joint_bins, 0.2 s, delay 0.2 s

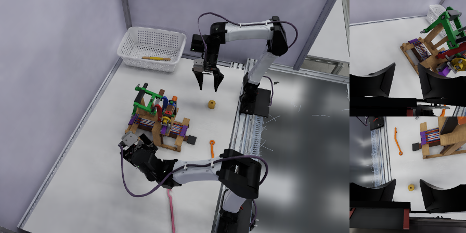R joints 8 77 68 -76 -51 -67, 204 -163 186, -5 78 -63, 97 -11 -22, 65. L joints 0 88 48 19 41 -5, 410 189 170, 70 -66 -26, -58 -75 32, 60. Camera 126 621 1074, 16 -55 -82, -96 -28 -1

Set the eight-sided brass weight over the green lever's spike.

113 119 109 130 135 110 196 128 128 127 129 127 128 182
